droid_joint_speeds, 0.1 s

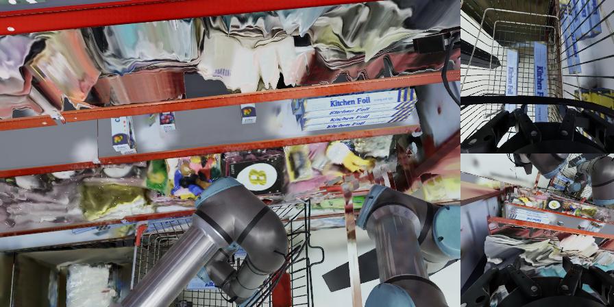R joints 42 -132 94 -76 -68 -34, 321 -391 543, 53 -2 -85, 14 99 7, 87. L joints 22 -1 107 -198 -87 45, 295 48 -461, 6 -1 -100, 92 -38 6, 70. Camera 58 162 1226, 32 -16 -94, -45 -89 0

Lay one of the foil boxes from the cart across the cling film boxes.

[0.00, 0.00, 0.00, 0.00, 0.00, 0.00, 0.00, 0.02, 0.02, -0.03, 0.00, -0.03, 0.04, 0.20]
